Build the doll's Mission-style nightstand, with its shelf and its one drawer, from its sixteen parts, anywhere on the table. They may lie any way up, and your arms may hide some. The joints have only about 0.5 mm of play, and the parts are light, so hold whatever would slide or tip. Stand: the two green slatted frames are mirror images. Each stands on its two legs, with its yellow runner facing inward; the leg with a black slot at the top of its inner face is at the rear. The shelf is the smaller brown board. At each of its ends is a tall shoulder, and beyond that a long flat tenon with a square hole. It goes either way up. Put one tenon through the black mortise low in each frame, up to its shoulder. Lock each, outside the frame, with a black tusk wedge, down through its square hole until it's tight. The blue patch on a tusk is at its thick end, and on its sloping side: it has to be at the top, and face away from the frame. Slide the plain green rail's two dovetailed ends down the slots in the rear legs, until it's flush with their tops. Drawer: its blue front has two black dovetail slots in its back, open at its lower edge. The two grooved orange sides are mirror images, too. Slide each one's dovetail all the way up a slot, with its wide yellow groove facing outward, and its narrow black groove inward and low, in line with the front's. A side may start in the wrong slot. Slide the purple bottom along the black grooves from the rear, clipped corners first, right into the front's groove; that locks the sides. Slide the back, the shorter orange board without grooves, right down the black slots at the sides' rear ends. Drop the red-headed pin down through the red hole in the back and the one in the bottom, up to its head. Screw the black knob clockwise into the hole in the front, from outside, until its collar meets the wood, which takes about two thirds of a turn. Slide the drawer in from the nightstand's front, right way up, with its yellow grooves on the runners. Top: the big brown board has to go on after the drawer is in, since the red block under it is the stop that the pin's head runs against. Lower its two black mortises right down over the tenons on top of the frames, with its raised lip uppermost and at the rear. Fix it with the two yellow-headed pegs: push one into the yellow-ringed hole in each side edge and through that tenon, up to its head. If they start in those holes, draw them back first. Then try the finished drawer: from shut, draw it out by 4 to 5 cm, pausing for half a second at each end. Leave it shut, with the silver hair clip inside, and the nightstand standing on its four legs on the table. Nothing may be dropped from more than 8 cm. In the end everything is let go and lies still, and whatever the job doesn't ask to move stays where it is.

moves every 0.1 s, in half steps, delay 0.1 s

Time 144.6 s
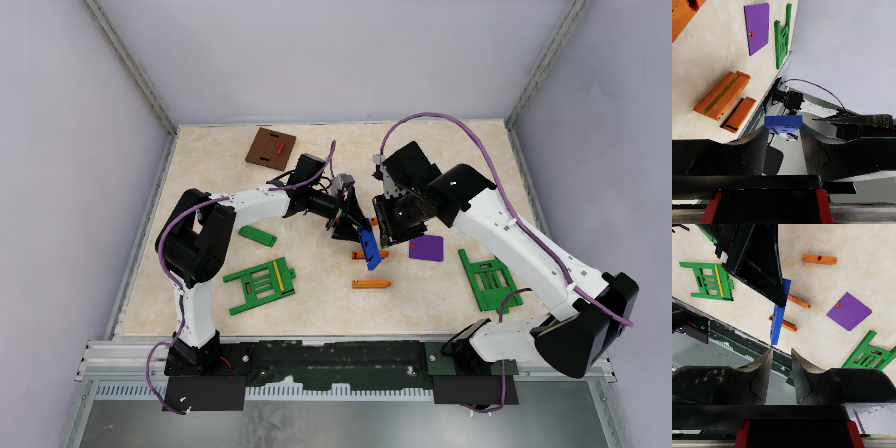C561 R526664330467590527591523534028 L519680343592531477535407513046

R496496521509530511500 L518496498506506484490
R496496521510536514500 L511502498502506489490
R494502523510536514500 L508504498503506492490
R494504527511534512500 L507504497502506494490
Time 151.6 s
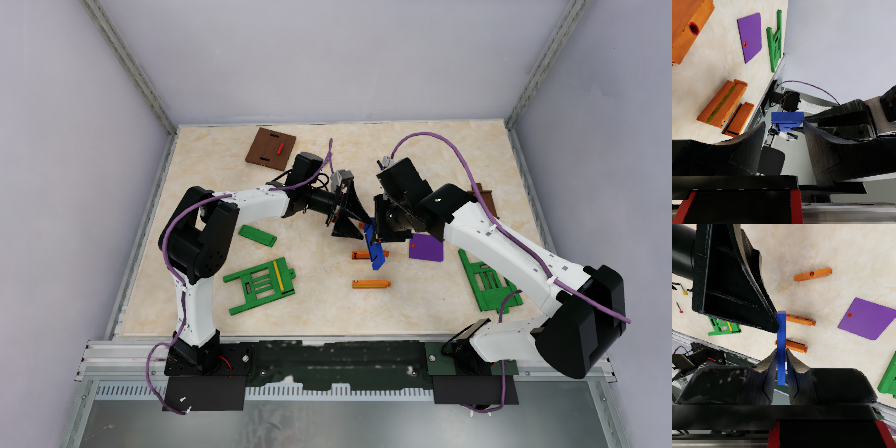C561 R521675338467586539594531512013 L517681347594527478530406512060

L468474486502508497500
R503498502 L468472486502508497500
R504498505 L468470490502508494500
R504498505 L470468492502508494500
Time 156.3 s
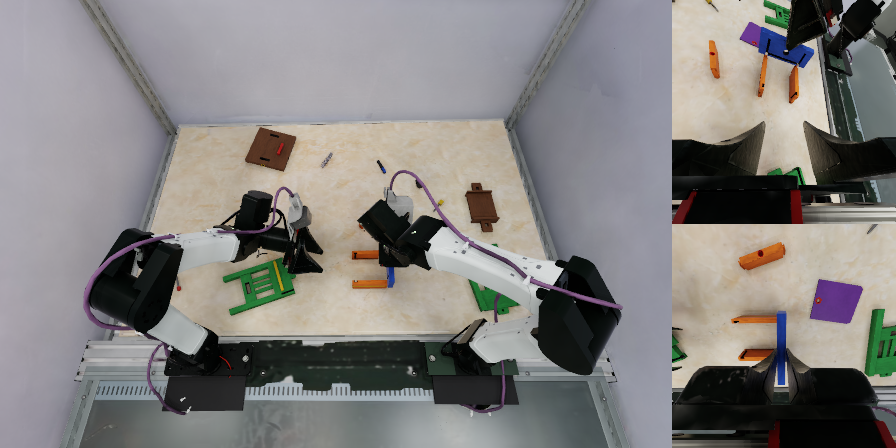C561 R532693333502587549600500497013 L490695331595531493502470405060

L487514506540500498500
L486514503534500499500
L484514502532500500500
L481518497533500498500
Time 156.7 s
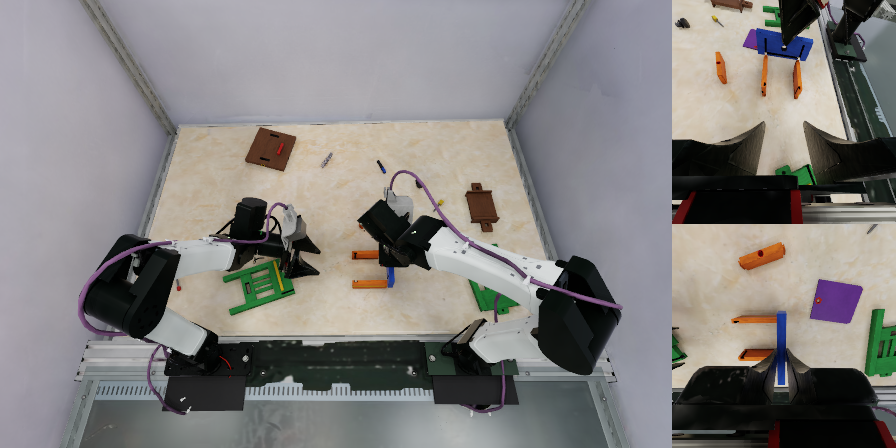C561 R532693333502587549600500497013 L488696332595530495500485401060

L480520494533500498500
L484516494527500499500
L491508496520500499500
L496504499514498500500
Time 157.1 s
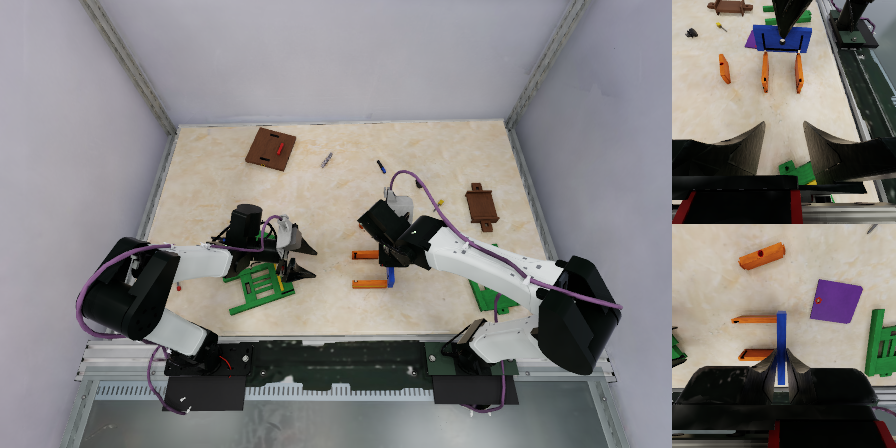C561 R532693333502587549600500497013 L486698331596529497499495400060

L495504497509498501500
L493508496
L493510493
L493510496
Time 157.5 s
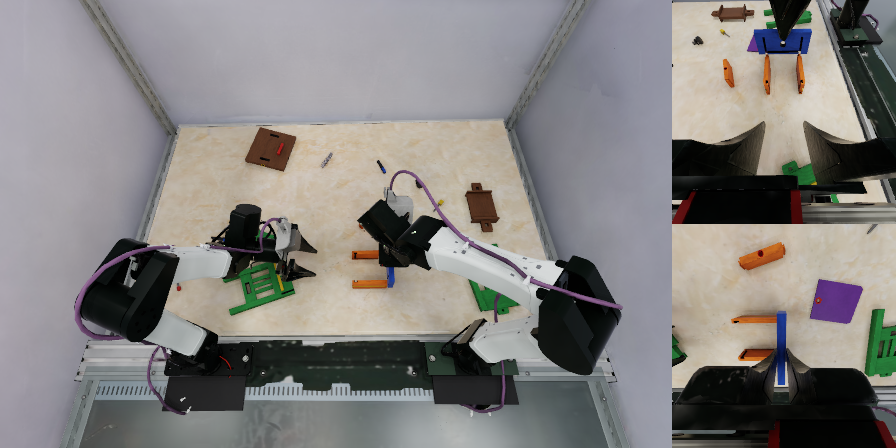C561 R532693333502587549600500497013 L486697331596529498498500400060

L496506499
L498502503
hold
hold
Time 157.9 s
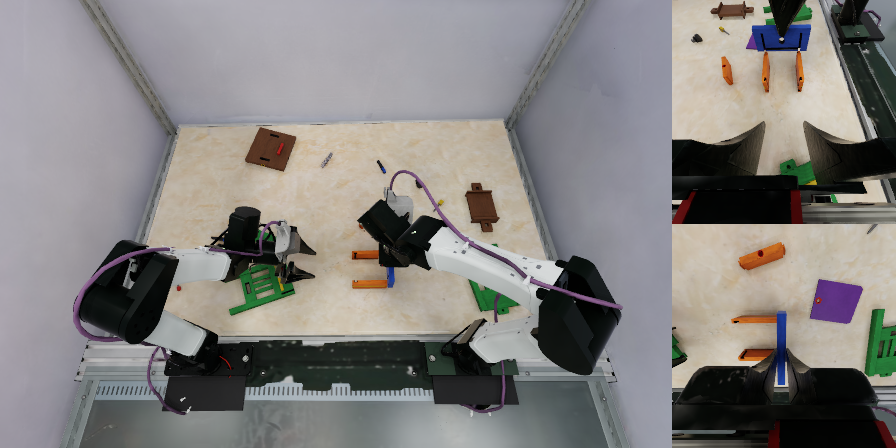C561 R532693333502587549600500497013 L486698331596529499499500400060

hold
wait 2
R502502501
R503504502501500503490
R504506501
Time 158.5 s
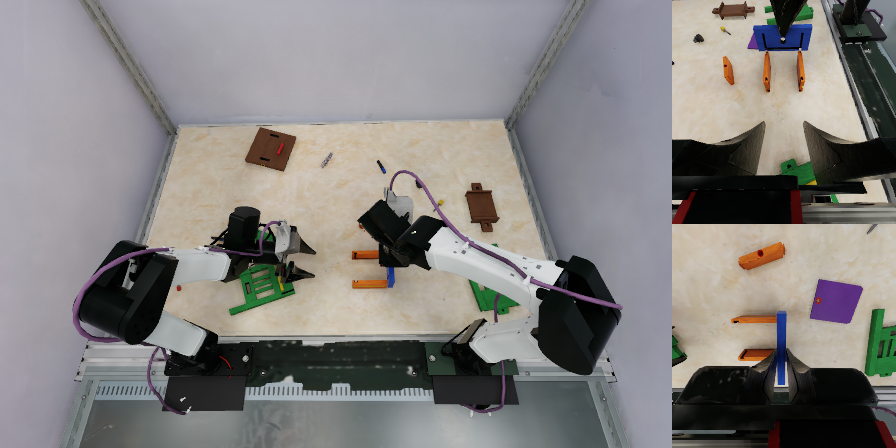C561 R532693333502587549600500497013 L486698331595530499499501400060

R503504502
R497498505501498506490
R497496505501498506490
R495496504501498506490
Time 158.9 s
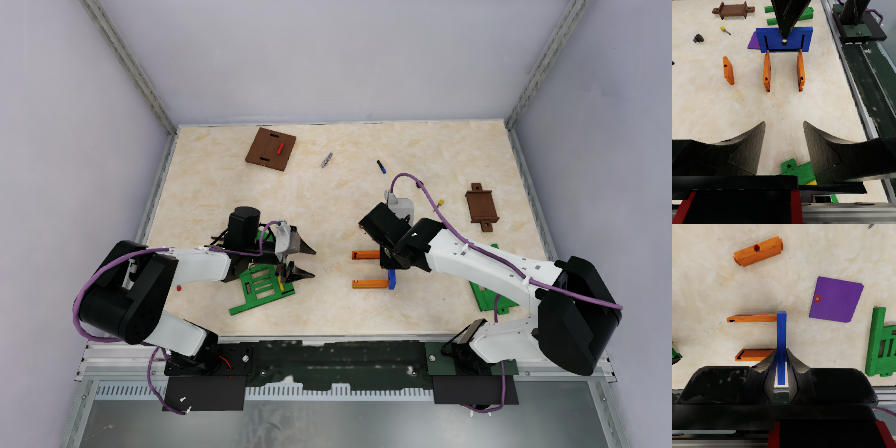C561 R533694332502587549600499497013 L486698331595530499499501400060

R495496504501498506490
R496496502
R496496502
R496496502
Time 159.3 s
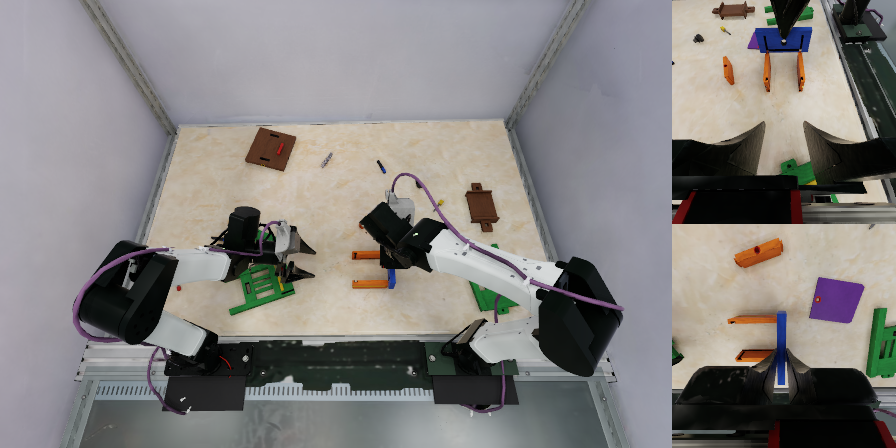C561 R533694332501587549600501497013 L486698331595530499499501400060

R496496502
hold
hold
hold
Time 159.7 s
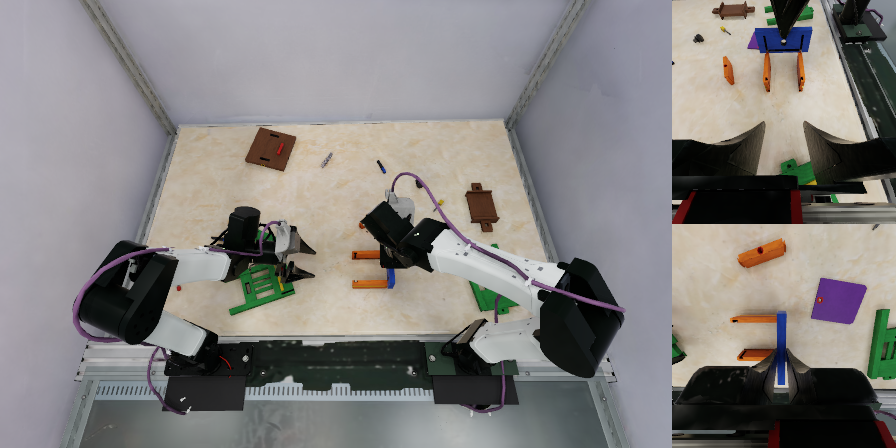C561 R532694333500587549600502498013 L486698331595530499499501400060

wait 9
R502498501
R502498504
R502498504
hold
hold
hold
hold
R500504500499498497490
R500508500498498496490
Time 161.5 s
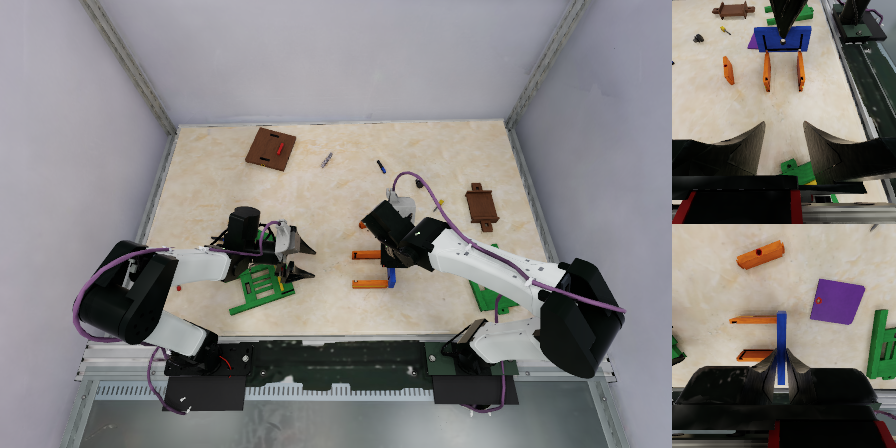C561 R533694333500587549600502498013 L486698331595530499499501400060

R501514498496500495490
R501516498494500494490
R501516498496500495490
R501516498496500495490
